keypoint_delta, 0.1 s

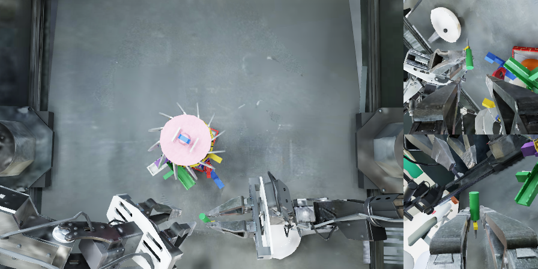R 18 560 -134, -100 5 -6, -2 53 85, 11. L -33 507 -121, 60 80 -6, -69 55 47, 29. Camera 721, 0 100 6, 100 0 0

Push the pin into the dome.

R498499499500503510500491491 L511507500499501501505495499
